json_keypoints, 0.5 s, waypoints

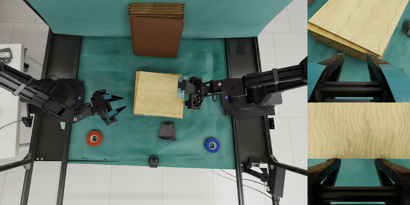R 0 -163 65, 4 32 -95, 99 -11 1, 58. L -48 144 127, 34 -79 -50, -92 -39 -2, 37. Camera -162 16 794, 17 -2 -98, 0 -100 2
{"right": {"points": [-5.2, -201.2, 179.1, -39.0, -159.2, 65.0, 38.7, -167.4, 65.7]}, "left": {"points": [-89.5, 239.4, 187.5, -74.3, 133.1, 126.9, -22.0, 155.2, 127.9]}}

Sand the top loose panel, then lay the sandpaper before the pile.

{"right": {"points": [-60.2, -191.9, 232.7, -87.5, -144.5, 121.1, -23.1, -151.0, 121.4]}, "left": {"points": [-89.5, 239.5, 187.5, -75.0, 133.0, 126.8, -21.7, 155.4, 127.9]}}
